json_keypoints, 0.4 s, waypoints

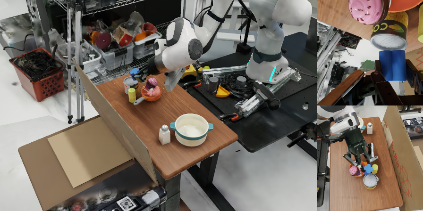R 585 -147 115, 31 -71 -63, 82 53 -19, 36. Camera 1020 811 854, -37 -66 -66, -88 48 1
{"arm": {"points": [547.8, -62.4, 191.1, 562.0, -162.2, 120.3, 607.8, -132.5, 109.6]}}

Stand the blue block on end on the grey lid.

{"arm": {"points": [554.4, -86.5, 182.0, 585.8, -175.8, 107.5, 603.6, -166.3, 106.4]}}
